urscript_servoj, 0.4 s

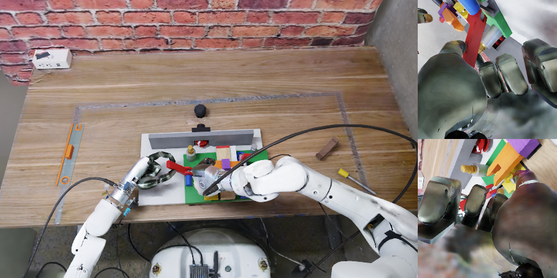R joints -23 -50 -51 -132 -71 43 38, 421 -10 120, 38 -15 -91, -11 -99 12, 26, tips 41 -142 239, 43 -177 239, 32 -140 150, 53 -143 142, 67 -149 120. L joints 67 29 12 -80 -6 -37 -16, 465 114 102, 7 -99 -7, 100 8 -4, 20, tips -5 151 235, -6 184 235, 4 149 142, 22 154 132, 41 162 118. Camera 0 22 1123, 48 -2 -88, -5 -100 0
servoj([-0.4051, -0.8729, -0.8826, -2.3061, -1.2359, 0.7427, 0.6684]) # right
rq_move(184) # right
set_thumb([0.041, -0.142, 0.239]) # right
set_index([0.043, -0.177, 0.239]) # right
set_middle([0.032, -0.140, 0.150]) # right
set_ring([0.053, -0.143, 0.142]) # right
set_little([0.067, -0.149, 0.120]) # right
servoj([1.1703, 0.5140, 0.2012, -1.3907, -0.1106, -0.6428, -0.2830]) # left
rq_move(201) # left
set_thumb([-0.005, 0.151, 0.235]) # left
set_index([-0.006, 0.184, 0.235]) # left
set_middle([0.004, 0.149, 0.142]) # left
set_ring([0.022, 0.154, 0.132]) # left
set_little([0.041, 0.162, 0.118]) # left

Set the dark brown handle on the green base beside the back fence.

servoj([-0.4750, -1.1259, -0.6921, -2.3272, -1.0851, 0.6926, 0.4636]) # right
rq_move(177) # right
set_thumb([0.042, -0.143, 0.239]) # right
rq_move(255) # left
set_thumb([-0.005, 0.151, 0.236]) # left
set_ring([0.022, 0.153, 0.132]) # left
